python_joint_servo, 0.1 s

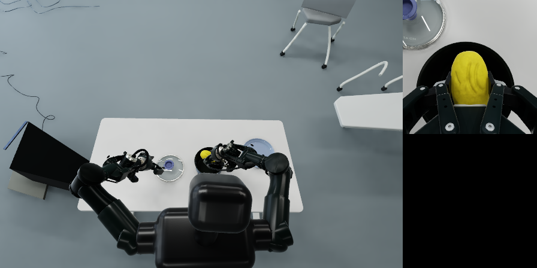R joints 83 -13 -12 67 96 -33 -2, 454 -33 117, 29 39 -87, 80 -60 0, 53. L joints -88 45 34 -87 -97 16 9, 413 237 124, 36 -37 -86, 72 69 0, 87. Camera -104 10 1360, 49 -1 -87, -1 -100 0
right.servo_j([1.452, -0.226, -0.215, 1.178, 1.680, -0.568, -0.027])
right.gripper.move(0.053)
left.servo_j([-1.540, 0.779, 0.594, -1.519, -1.684, 0.277, 0.151])
left.gripper.move(0.087)

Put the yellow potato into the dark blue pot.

right.servo_j([1.398, -0.161, -0.277, 1.115, 1.683, -0.491, -0.023])
right.gripper.move(0.013)
left.gripper.move(0.088)
